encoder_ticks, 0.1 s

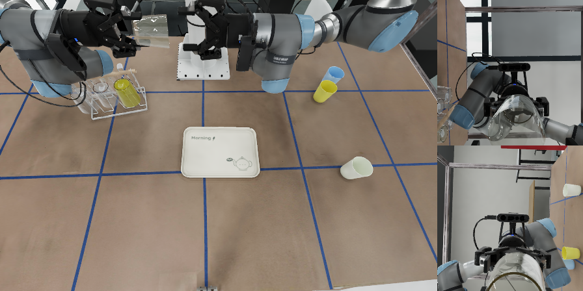R joints 41 -73 99 25 117 120, 363 -141 408, 2 100 0, 0 0 -100, 63. L joints -31 -128 -90 -192 -111 -112, 363 -52 409, 0 -100 0, 1 0 100, 88. Camera 807 4 704, -41 7 -91, 6 100 5
2516,1215,3179,2329,3384,3410,63,1691,590,1024,-138,784,774,88

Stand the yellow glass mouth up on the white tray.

2512,1221,3180,2321,3381,3406,22,1699,584,1029,-135,789,780,88
